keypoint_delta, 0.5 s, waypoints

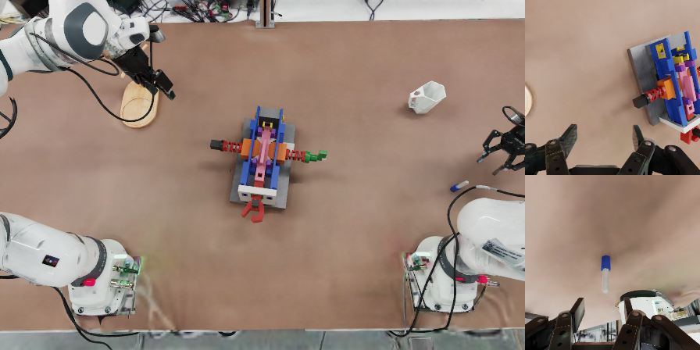R 703 910 360, -51 71 -49, 68 -1 -73, 50. L -290 768 527, 33 94 -12, 82 -35 -45, 70. Camera 1039, 0 94 34, 100 0 0

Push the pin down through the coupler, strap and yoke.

R472555459491499525476500513 L500500500497502502504499498
